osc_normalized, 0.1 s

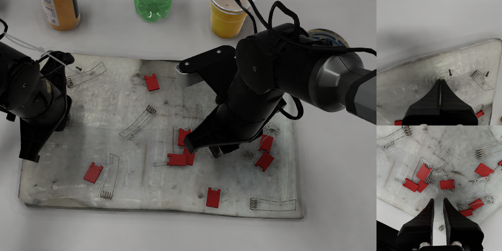R 296 -87 52, -1 13 -99, 51 -85 -12, 14. L 341 142 27, 25 -12 -96, 94 -22 27, 0. Camera -3 4 710, 44 -6 -89, 0 -100 7

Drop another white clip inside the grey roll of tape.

[0.000, 0.000, 0.000, 0.000, 0.000, 0.000, 0.74, 0.000, 0.000, 0.000, 0.000, 0.000, 0.000, 1.00]
